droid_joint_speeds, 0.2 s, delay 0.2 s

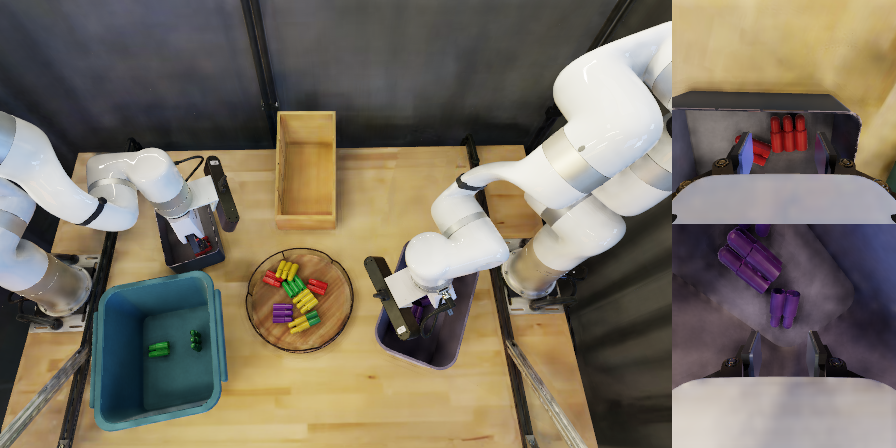R joints 210 15 -199 20 -11 49 0, -47 -306 65, 9 -24 -97, 93 36 0, 41. L joints -10 -10 30 22 7 30 -5, 109 235 56, 0 1 -100, -94 -34 0, 59. Camera -320 -88 991, 43 0 -90, -4 -100 -1

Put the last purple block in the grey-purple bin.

[-0.05, 0.52, 0.13, 0.25, 0.03, 0.70, 0.06, 0.53, 0.08, -0.45, -0.13, 0.16, 0.12, 0.56, -0.11, 0.32]
